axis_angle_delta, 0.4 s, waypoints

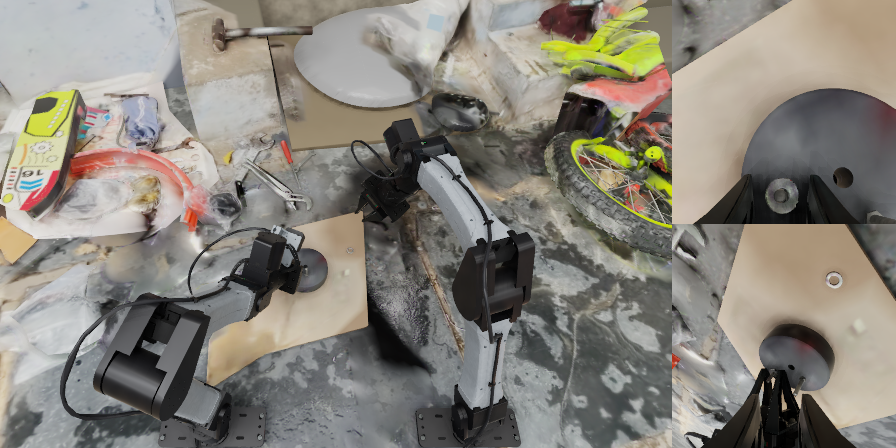R 402 -46 173, 8 49 -87, -64 -64 -43, 21. L 340 118 53, 66 -26 -70, -37 -93 0, 29. Camera -133 35 907, 57 -2 -82, 0 -100 3

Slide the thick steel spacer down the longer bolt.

right position: 0.0 0.0 0.0; rotation: -0.67 -0.63 0.39 0.1; gripper: 2.2
left position: 0.1 -0.1 1.0; rotation: -0.41 -0.86 -0.29 0.8; gripper: 3.0
